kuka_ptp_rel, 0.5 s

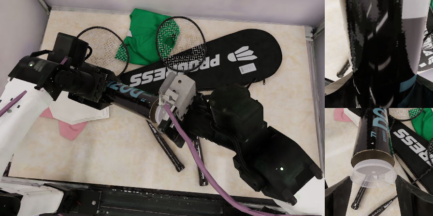R joints 44 80 81 -34 -19 -13, 261 2 299, 35 78 -51, 91 -41 -1, 65. L joints -11 94 83 -62 7 -87, 344 183 175, 25 -17 -95, 93 -23 28, 62. Camera 149 3 776, 25 3 -97, 10 -99 -1

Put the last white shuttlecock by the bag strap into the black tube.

R: PTP_REL {A1 -1.25, A2 -1.70, A3 0.37, A4 -2.27, A5 -1.42, A6 -0.79}
R: GRIP(23.8)
L: PTP_REL {A1 -0.01, A2 -0.02, A3 -0.01, A4 0.05, A5 0.11, A6 0.37}
L: GRIP(20.4)
